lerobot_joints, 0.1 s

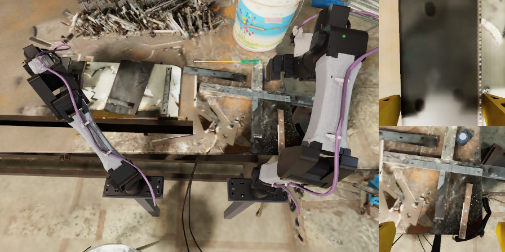R joints -13 77 97 -83 -7 -12, 272 -262 284, 47 2 -88, 2 -100 -1, 93. L joints 42 134 109 -45 14 38, 420 549 17, 42 4 -91, 4 -100 -3, 74. Camera -197 25 803, 48 0 -88, 3 -100 1
{"right_j1.pos": -13.1, "right_j2.pos": 76.6, "right_j3.pos": 97.3, "right_j4.pos": -83.5, "right_j5.pos": -7.1, "right_j6.pos": -12.3, "right_grip.pos": 100, "left_j1.pos": 42.5, "left_j2.pos": 134.2, "left_j3.pos": 109.1, "left_j4.pos": -44.6, "left_j5.pos": 14.3, "left_j6.pos": 38.0, "left_grip.pos": 80}

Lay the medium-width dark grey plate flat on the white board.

{"right_j1.pos": -13.1, "right_j2.pos": 76.6, "right_j3.pos": 97.3, "right_j4.pos": -83.5, "right_j5.pos": -7.1, "right_j6.pos": -12.3, "right_grip.pos": 100, "left_j1.pos": 42.5, "left_j2.pos": 135.3, "left_j3.pos": 106.7, "left_j4.pos": -44.9, "left_j5.pos": 16.0, "left_j6.pos": 39.5, "left_grip.pos": 36}
